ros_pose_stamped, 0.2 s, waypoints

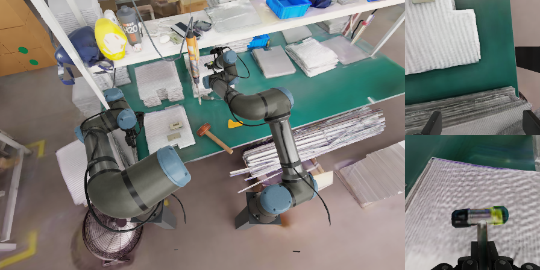R 945 -44 159, 64 31 -70, 44 -90 1, 13. L 309 389 175, -18 -3 -98, -96 -21 18, 87. Camera -192 -1 1055, 52 2 -85, 1 -100 -1
right_pose: {position: {x: 0.9455, y: -0.0436, z: 0.1588}, orientation: {x: -0.899, y: -0.210, z: -0.375, w: 0.085}}
right_gripper: {position: 0.0127}
left_pose: {position: {x: 0.3095, y: 0.3888, z: 0.1752}, orientation: {x: 0.774, y: -0.627, z: -0.058, w: 0.069}}
left_gripper: {position: 0.0869}

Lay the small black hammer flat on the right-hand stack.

right_pose: {position: {x: 0.9458, y: -0.0438, z: 0.1562}, orientation: {x: -0.899, y: -0.210, z: -0.375, w: 0.084}}
right_gripper: {position: 0.0000}
left_pose: {position: {x: 0.3094, y: 0.3886, z: 0.1751}, orientation: {x: 0.774, y: -0.627, z: -0.059, w: 0.069}}
left_gripper: {position: 0.0875}
